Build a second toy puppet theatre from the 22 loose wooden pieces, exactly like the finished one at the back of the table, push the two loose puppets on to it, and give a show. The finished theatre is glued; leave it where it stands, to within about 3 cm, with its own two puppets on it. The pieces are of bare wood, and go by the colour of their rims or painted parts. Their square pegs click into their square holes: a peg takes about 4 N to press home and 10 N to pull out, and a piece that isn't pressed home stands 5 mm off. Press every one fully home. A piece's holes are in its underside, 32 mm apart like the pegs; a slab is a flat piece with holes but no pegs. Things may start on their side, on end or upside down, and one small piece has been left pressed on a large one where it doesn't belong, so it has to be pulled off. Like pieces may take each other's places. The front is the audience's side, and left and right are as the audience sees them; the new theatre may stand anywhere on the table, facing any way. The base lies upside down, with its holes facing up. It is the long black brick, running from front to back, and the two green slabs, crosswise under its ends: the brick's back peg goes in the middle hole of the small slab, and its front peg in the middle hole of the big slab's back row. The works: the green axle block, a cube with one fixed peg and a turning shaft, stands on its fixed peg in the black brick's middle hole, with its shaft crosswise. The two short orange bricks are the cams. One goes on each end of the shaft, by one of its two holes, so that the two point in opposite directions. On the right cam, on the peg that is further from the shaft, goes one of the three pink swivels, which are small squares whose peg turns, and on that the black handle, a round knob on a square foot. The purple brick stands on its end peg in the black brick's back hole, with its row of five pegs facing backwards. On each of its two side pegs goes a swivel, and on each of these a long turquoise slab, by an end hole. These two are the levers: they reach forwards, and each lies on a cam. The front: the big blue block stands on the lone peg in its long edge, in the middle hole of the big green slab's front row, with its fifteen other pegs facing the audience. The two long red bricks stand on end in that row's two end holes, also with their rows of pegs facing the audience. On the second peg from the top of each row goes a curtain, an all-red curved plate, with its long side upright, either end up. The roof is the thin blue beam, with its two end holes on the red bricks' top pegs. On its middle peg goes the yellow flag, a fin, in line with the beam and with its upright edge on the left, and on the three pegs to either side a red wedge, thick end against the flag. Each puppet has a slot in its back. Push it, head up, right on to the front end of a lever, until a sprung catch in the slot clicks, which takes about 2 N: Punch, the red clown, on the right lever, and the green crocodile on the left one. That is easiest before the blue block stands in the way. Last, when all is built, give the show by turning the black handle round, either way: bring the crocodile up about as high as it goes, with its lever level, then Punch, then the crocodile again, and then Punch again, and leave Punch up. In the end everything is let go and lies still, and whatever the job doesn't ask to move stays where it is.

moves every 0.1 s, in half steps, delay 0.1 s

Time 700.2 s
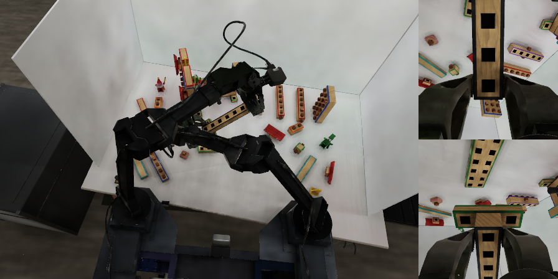C560 R500698374570563534533514407031 L537674385525594522467487594031

L503490497
L504490499
L504488499
L503490497
L504490499
L504490499
L503490497
L504490499
L504492499
L504492499
L504490499
L504490499
L504490499
L503490497
L503490497
L504492499
L501492498
L504490499
L504494499
L502490501
L502492500
L503494497
L503492497
R500500498500498500525 L502492500
R502500500500500500525 L504492499
R500500500500498500521 L503490497
L502490500
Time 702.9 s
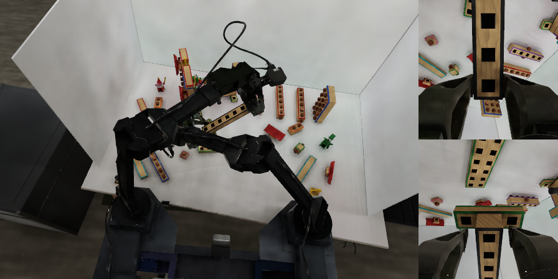C560 R500698374570563534533513406053 L537674385525594522467487594031

L502490500
R500496500 L504492499
R502494500 L502492500
R500496500 L500492500
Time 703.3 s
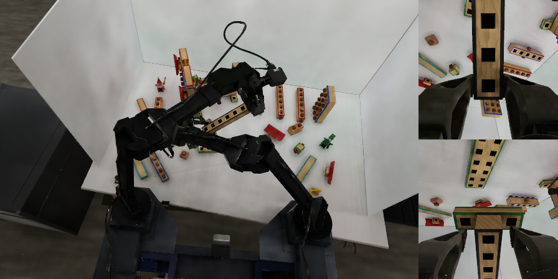C560 R500699374570563534533513407054 L538674385525594522467487594031

R502496501 L500494500
R494484499 L502492500
R489474496 L500492500
R482466492 L502490500
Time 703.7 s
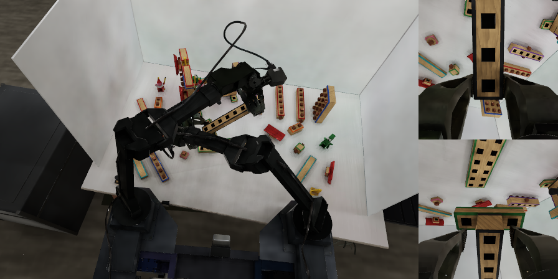C560 R500698374570563534533513407054 L538674385525594522467487594031

R485470495 L500492502
R482474492506500501500 L502492500
R479480490510498500500 L502492500
R479480489512496499500 L502492500
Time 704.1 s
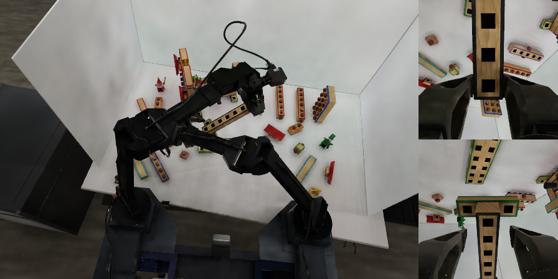C560 R497692372569563535534515407054 L538674385525594522467487594031

R476480487514496499500 L502492500
R479480489515498501500 L502492500
R482492484512496506500 L502494500
R487504478511494510500 L500490502
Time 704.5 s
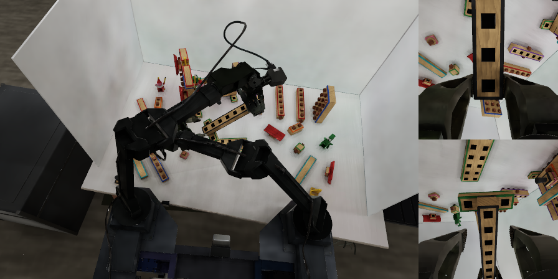C560 R494689370569560541536522409054 L538674385525594522467487594031

R488506474509492514500 L502492500
R489502470508490517500 L504494499
R498504472504494516500 L500492500
R509508475499496513500 L503492497
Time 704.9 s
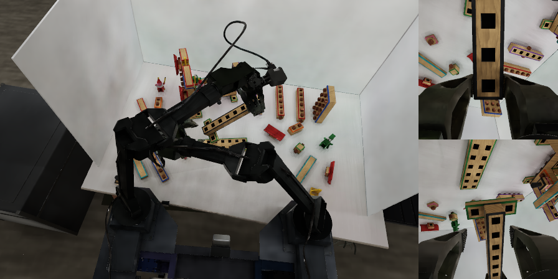C560 R492691365562562548538529412054 L538674385525594522467487594031

R517508476494498512500 L502494500
R515508476495498514500 L502494500
R514512474495498514500 L502494500
R515510476495498514500 L502490500
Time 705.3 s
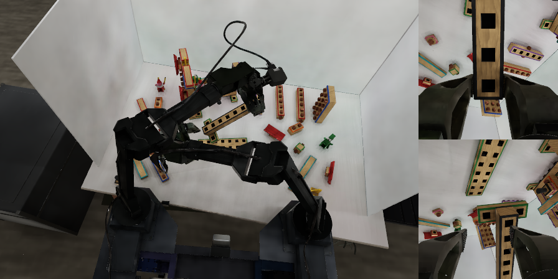C560 R494693360557567547538529412054 L538674385525594522467487594031

R516510474493500512500 L498498500500498498490
R522508479492502510500 L498502500498496499490
R521506477492504510500 L495508503496494499490
R524506478494506510500 L493510506496494499490
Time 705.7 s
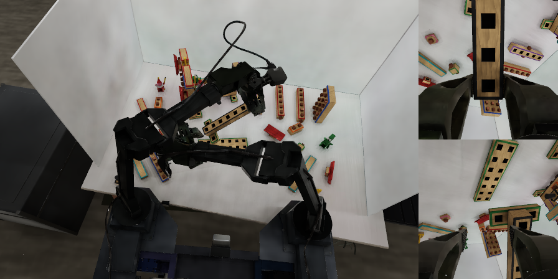C560 R497695356553573544536528411054 L538673385526594522466488593031

R523508476494504508500 L491512504496494499490
R524508478492504508500 L489514507494494501490
R524510478492504508500 L485520508492492502490
R522510479492506508500 L485522508492492502490
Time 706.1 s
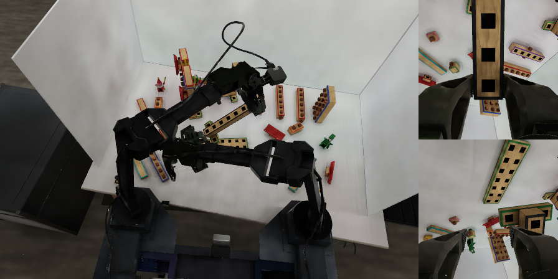C560 R501696351550577539533525409054 L538674384526594521464490593031

R525508482494506508500 L487528507493492504490
R526508481492508508500 L487536507491490504490
R529504483492508508500 L486542503489490505490
R531508483491510506500 L485542506487490505490
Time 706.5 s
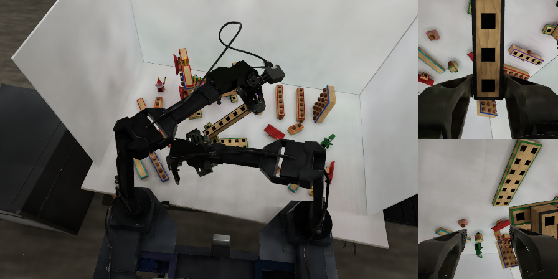C560 R505697347547581535530522407054 L537674385526595519460492591031

R531508484491510506500 L482544504487490505490
R531508484491510506500 L485544506487490505490
R532506486492510508500 L484544504487490505490
R527510485493510506500 L484542504489490507490
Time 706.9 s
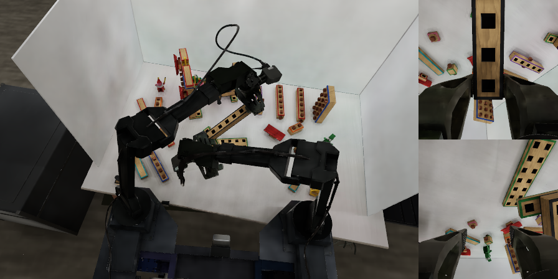C560 R509698343545585529526518405055 L536678385525596516456496590031

R528506487493510506500 L484542504489490505490
R529506485491510506500 L484542504487488505490
R531504484491510506500 L482544504487488507490
R531504484492512508500 L484546504487488505490
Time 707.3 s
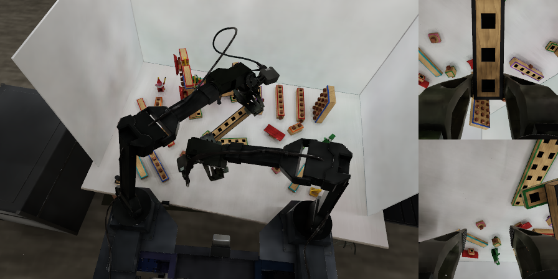C560 R514698340543587523522515404055 L535681385524596513451500587031

R531506483492512508500 L482544502487490505490
R531504483492512508500 L482544502487488505490
R529504483491512506500 L482546504487488505490
R522508489493508504500 L486540501489490505490
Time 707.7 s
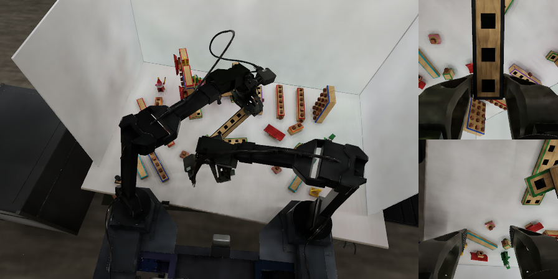C560 R518697336539590518516512402055 L534684386523597510446504584031

R524506488493510506500 L484538502489490505490
R525502486494510508500 L484542502487490505490
R530500487494512508500 L484544502487488507490
R529502485492512508500 L482546500485486508490
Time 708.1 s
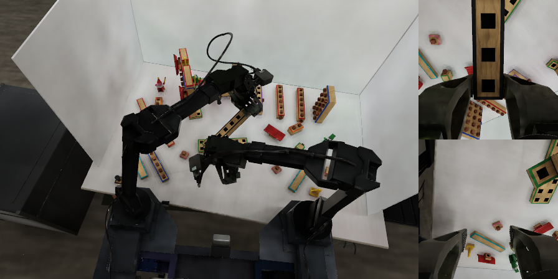C560 R522697333535593513512509401055 L533687386522597507442507581031

R531504484492512508500 L484544500485488506490
R529504485492512508500 L482542500485488506490
R528504487494510508500 L482540500487490505490
R528502489494510508500 L480540501487488505490
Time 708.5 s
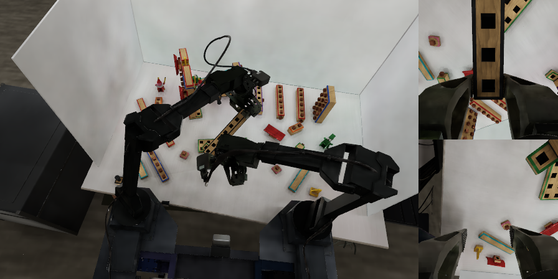C560 R527695330530595508506507400055 L532690386520598503437511577031

R529500491496512509500 L481544498485486506490
R529498491496512511500 L479544499485484506490
R531498491496514511500 L479546497485486506490
R531498491496514511500 L479548497485486506490
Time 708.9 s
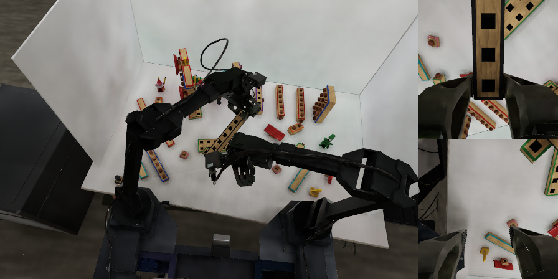C560 R532694328524597506501506400055 L531694386520598499431515571031

R525500494496512509500 L481544498485488506490
R524498498498512509500 L481542498485486506490
R525496502500512510500 L479544497483484506490
R526492506503514512500 L477548497483482506490
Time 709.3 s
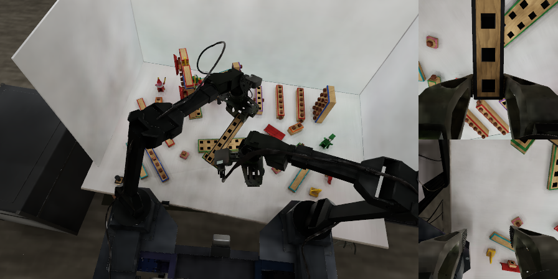C560 R537691327517598505494506400055 L529698385519598495426518565031

R528492506503516514500 L474550496481482506490
R522496505500514510500 L476544495483484506490
R519496510502512508500 L478542495483486506490
R518494516506514507500 L478542495483484508490
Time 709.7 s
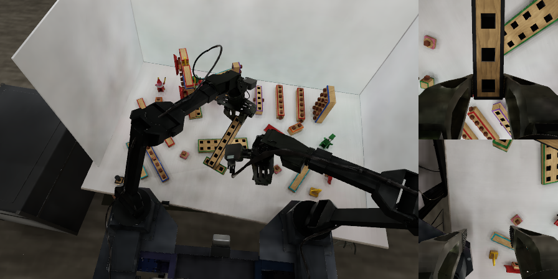C560 R541688328508599508486509401055 L528702385519598489420521556031

R521494518508516506500 L478546493483482508490
R521492518508516508500 L477546491483482506490
R516494517506514507500 L478540495485486506490
R517494519505516505500 L478538493483484506490
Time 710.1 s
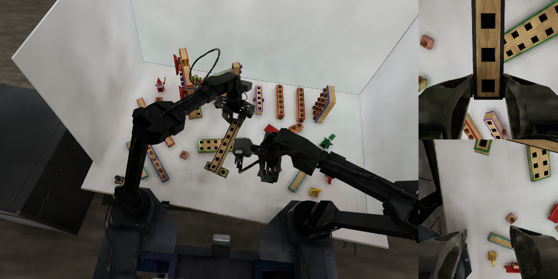C560 R545685330503599514479514403055 L526706385518597485415523547031

R517494521505518505500 L478540493483484506490
R518492523507516504500 L476542493481482506490
R520492524508518506500 L477542491481482506490
R517494521505516505500 L477540491483484506490
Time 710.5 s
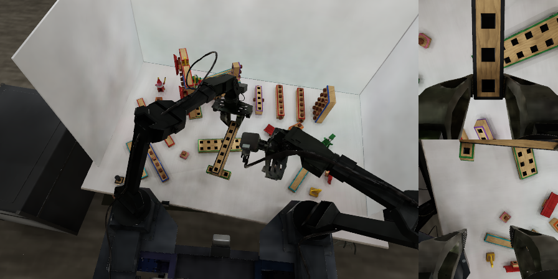C560 R548682333499598520471519406055 L524710384518596480411525538031

R518496523505516505500 L477540489483484506490
R518496523505518503500 L478540487483484506490
R518492525507520504500 L475540489481482508490
R520492524505520505500 L475540491481482506490
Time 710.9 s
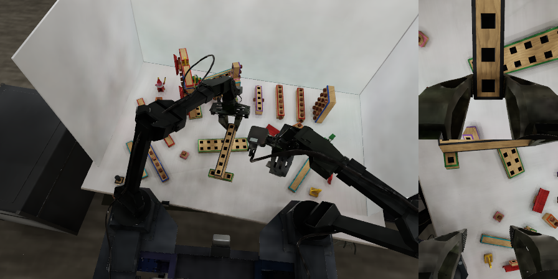C560 R551679335497596527462523410055 L523713383518595475407525528031

R516494523505516503500 L477538489483484506490
R519498520503518503500 L479536489483484506490
R520498522503520503500 L480538484481484506490
R524496523505522505500 L478538487481482506490
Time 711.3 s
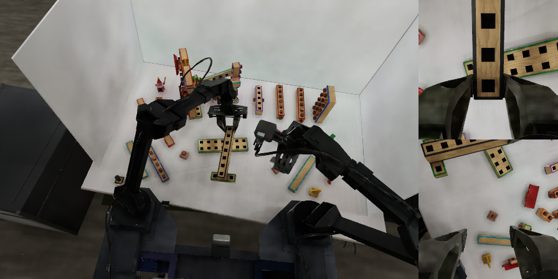C560 R554676338496595532454526415055 L521717383519594470405525518031

R526498525503524503500 L474538487479480507490
R519500520500518502500 L478536487483486506490
R519502520500520502500 L478534487483486508490
R523504519500522502500 L478538485481482508490
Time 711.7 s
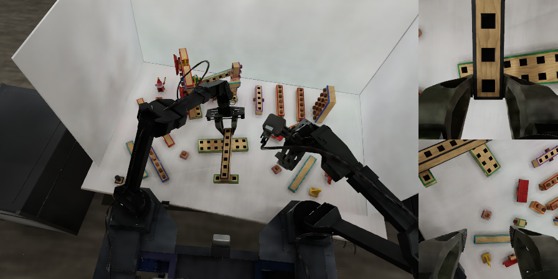C560 R559674340496593536444528422055 L519720382520592466403524508031

R527502520501526504500 L476540483479480507490
R530502522501526504500 L476540483479480507490
R521508518498518500500 L479532489483486506490
R520510516496518501500 L483536488487492505490
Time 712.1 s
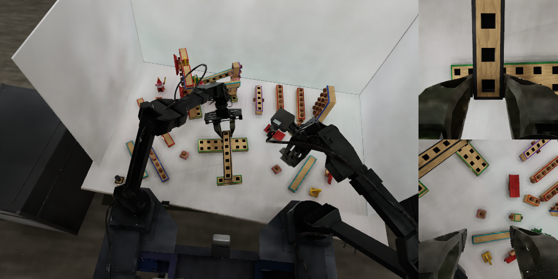C560 R563672342499592540434529431055 L517724381521590461402521496031

R522512515496520501500 L485542487491494504490
R526512516497524503500 L485546489490494502490
R528512516497524503500 L485550489491494504490
R522510513495520503500 L484542491491494504490
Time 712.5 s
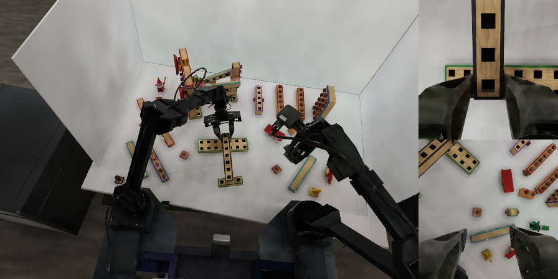C560 R567672344501591541427529438055 L517728381521589460402520493031

R524512513495522503500 L483530490492496502490
R528514514495524503500 L485520489492498502490
R530514514495528505500 L485520489492498502490
R530516514493526504500 L486516491492498502490
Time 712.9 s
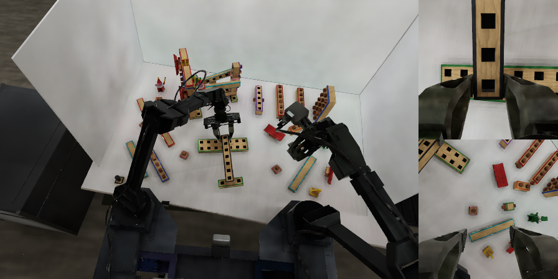C560 R572672345504591541420528447055 L517731381522589459402520492031

R530518514493526504500 L486516491492498502490
R531522511491528504500 L485514489493498504490
R532524513491528506500 L485516489493500504490
R529522512493526504500 L485518489493500504490
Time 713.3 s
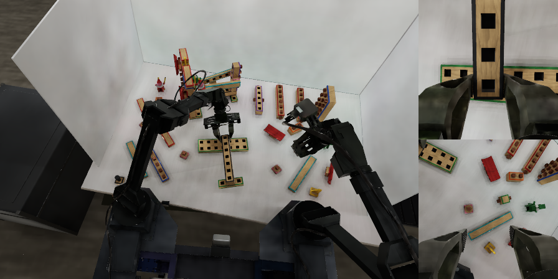C560 R577672345508591540412525459055 L517731380522589459402520492031

R529524512491526506500 L486516491492500502490
R531524509489528507500 L488514491494498501490
R535526508489530507500 L488516491494498501490
R529524508491526506500 L488514491494498501490
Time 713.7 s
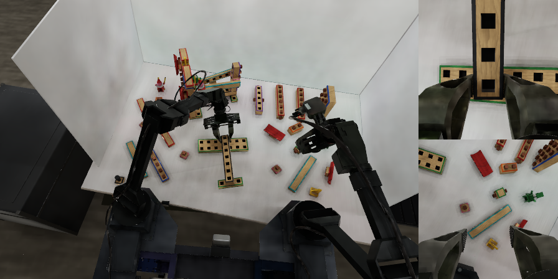C560 R582674346510592537406522472055 L517731380521589459402520492031

R526526506489524507500 L488510491494500501490
R529526508489526507500 L487512489493500504490
R534528506490530509500 L485514489493500504490
R526526504490524509500 L488512491494500501490
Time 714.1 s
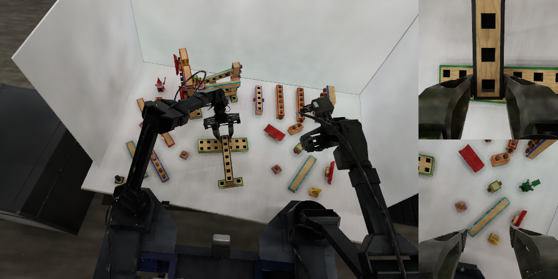C560 R586676346512594533403518485055 L517731380521589459402519492031

R526526504490526509500 L490512492494498501490
R526532504488528509500 L488512494
R530532503488528511500 L489512490494500501490
R525528502490524509500 L488512493
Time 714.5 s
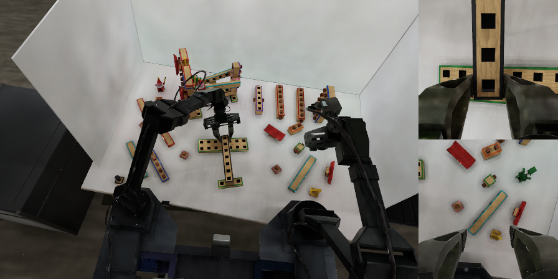C560 R590678346513595528401514498055 L517731380521589459402519492031

R523528503492522508500 L488512493
R519526504492520508500 L488512493494498501490
R521528501490522511500 L488512493494498501490
R519528502490522511500 L488512493494498501490
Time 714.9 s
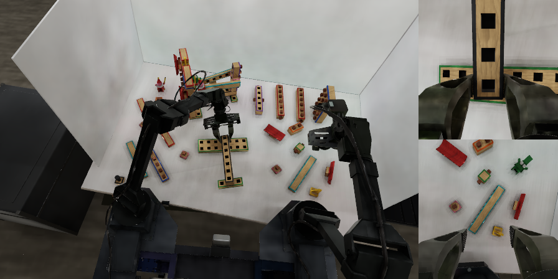C560 R594680345512596525401510509055 L517731380521589459402519492031

R519526502492520508500 L488512493494498501490
R513522503493514506500 L489514490494500501490
R511520504494512508500 L488512493494498501490
R514522505494514508500 L488512493494498501490
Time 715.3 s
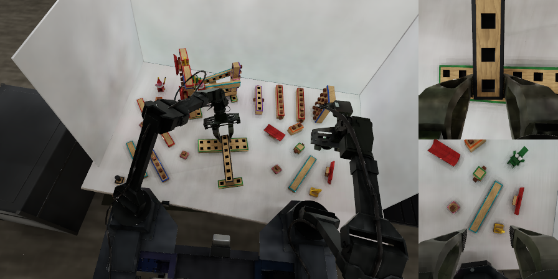C560 R596682345511597522402507517055 L517731380521589459402519492031

R515522505494516508500 L488514491494498501490
R513522503494516508500 L488512491494498501490
R513522503494514508500 L487514489492500502490
R511522504494514508500 L488512491494498501490
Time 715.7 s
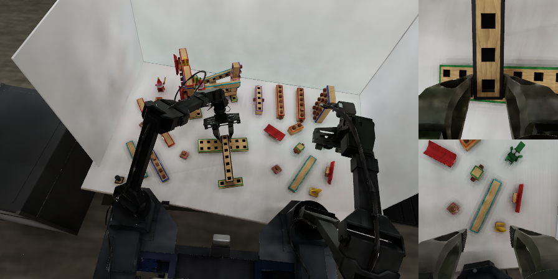C560 R597683345510597520403505523055 L517731380521589459402520491031

R514522505494514508500 L488512491494500501490
R513520503494514508500 L488510493
R513520503494514508500 L488512491494500501490
R513520503496514507500 L488512491494500501490
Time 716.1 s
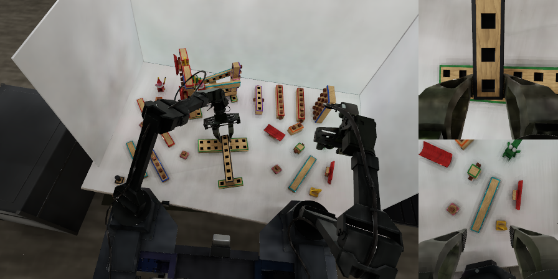C560 R599685345508598518404503529055 L517731380521589459402520492031

R512520506496516509500 L488512493495498503490
R514520505496516507500 L488512491494498501490
R513522503494514508500 L486514491493498504490
R511520502494510508500 L488512491494500501490
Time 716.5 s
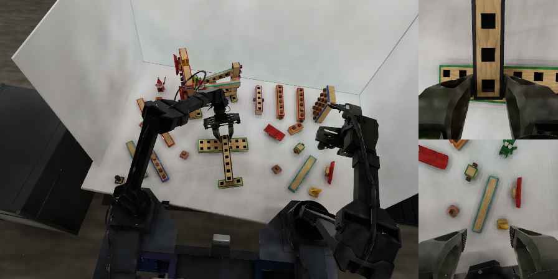C560 R600686345507598517406500535055 L517731380521589459402520492031

R507516503495508505500 L488512493494500501490
R507512503497506503500 L488512493494498501490
R505512503497504503500 L488510493
R505512503497504503500 L490512492494498501490
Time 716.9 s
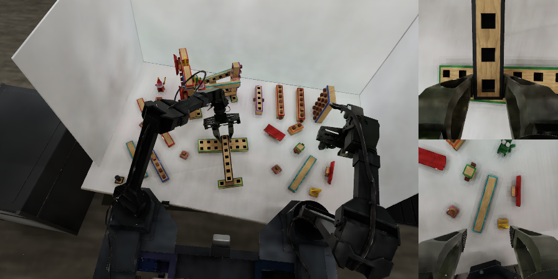C560 R601687345506598517407500537055 L517731380521589459402520492031

R505512503497502503500 L488512491495498503490
R503512503497504503500 L488510491494498501490
R503514503495504503500 L488510493494500501490
R505512505497504503500 L486512491492498502490
R505512503497504503500 L487512489492498502490
R505512503497504503500 L488512491494498501490
